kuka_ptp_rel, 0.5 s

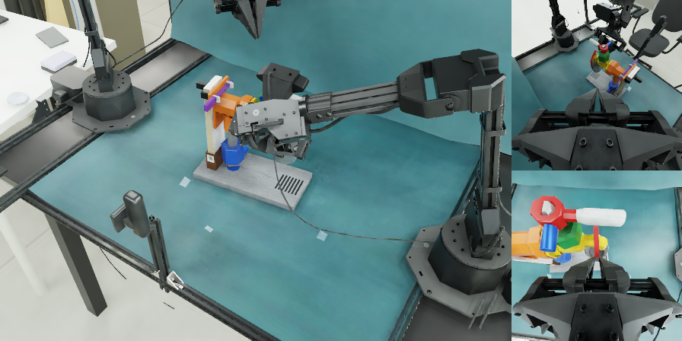R joints 24 16 4 -41 85 119, -26 -67 166, 69 9 -72, 10 -99 -3, 7. L joints 45 -2 8 -54 84 92, 137 98 291, -53 -61 -59, -76 65 1, 0. Camera -682 -439 796, 61 40 -69, 55 -84 0

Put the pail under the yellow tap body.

R: PTP_REL {A1 -0.27, A2 1.67, A3 -2.63, A4 -0.02, A5 0.55, A6 -0.83}
R: GRIP(0.0)
